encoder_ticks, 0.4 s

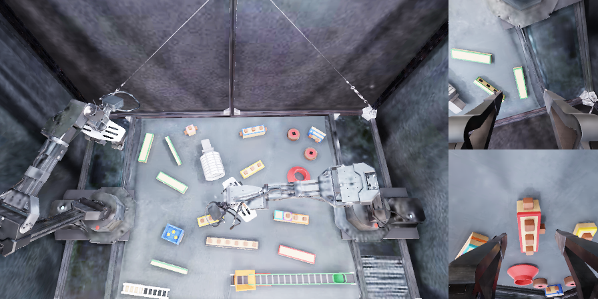R joints -1 28 -8 -8 82 -29, 38 -41 68, 14 -22 -97, 86 51 1, 55. L joints 69 -29 27 0 91 -2, 189 402 235, 0 0 -100, 34 94 0, 56. Camera -188 18 1056, 40 2 -92, 0 -100 -2
2034,2364,1961,1955,2978,1719,55,2834,1722,2357,2051,3085,2030,56

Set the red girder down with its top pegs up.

2031,2377,2005,1953,2934,1723,56,2834,1722,2357,2051,3085,2030,56
